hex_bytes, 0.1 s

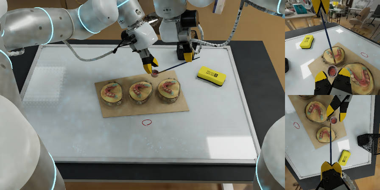R 171 665 718, 23 97 -6, 25 1 97, 3. L 49 763 763, 50 76 -41, -63 0 -78, 30. Camera 838, 0 77 64, 100 0 0

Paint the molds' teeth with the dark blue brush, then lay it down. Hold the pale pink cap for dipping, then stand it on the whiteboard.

7F27ED8497FA7FF7A5FFF800800800800800800FFF
